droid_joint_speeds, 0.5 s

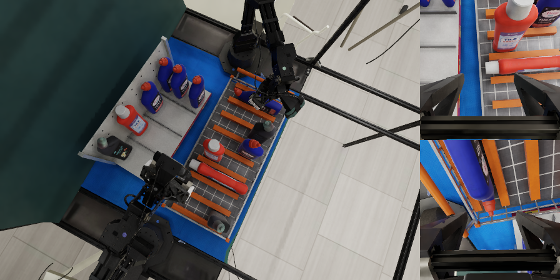R joints 39 -7 13 -5 95 -35, -160 -237 213, 19 -9 -98, 29 96 -3, 62. L joints -5 -33 22 -1 62 1, -28 155 321, -6 -62 -78, -100 9 0, 62. Camera -139 164 1029, 9 -19 -98, -90 -44 0

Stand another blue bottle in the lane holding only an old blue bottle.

[0.26, 0.00, 0.25, -0.01, -0.31, -0.09, 0.00, 0.00, 0.00, 0.00, 0.00, 0.00, 0.00, 0.00]
